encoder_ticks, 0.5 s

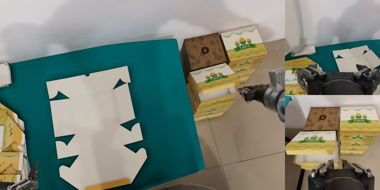R joints -69 46 18 93 51 -41 7, 428 -355 311, 49 11 -86, 8 -99 -8, 20. L joints 108 -79 -73 -136 -17 33 42, 299 332 577, 79 -22 -57, -26 -97 0, 104. Camera 116 58 1401, 32 -7 -95, -21 -98 0
1259,2573,2255,3105,2624,1581,2122,20,3281,1147,1212,501,1858,2425,2525,104

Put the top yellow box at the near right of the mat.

1285,2587,2229,3075,2608,1590,2118,20,3281,1147,1212,501,1858,2425,2525,104
